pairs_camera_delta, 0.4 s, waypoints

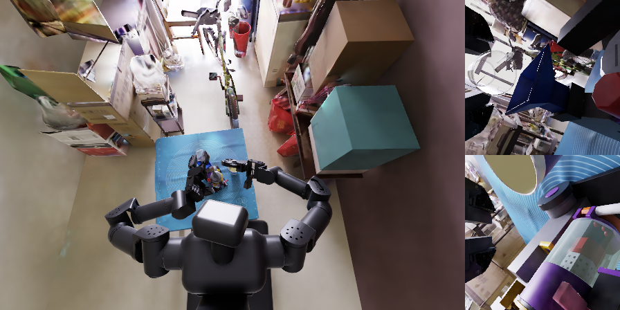R -51 41 1226, -81 -17 56, -59 15 -80, 16. L -179 -4 1068, -1 -74 67, -89 32 33, 43. Camera 1341, -1 -35 -94

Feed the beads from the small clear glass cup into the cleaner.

R: position x=+0 y=+0 z=+0 grip=+1 | L: position x=-1 y=-4 z=+6 rotation rx=-10.9 ry=+3.7 rz=-1.2 grip=-43
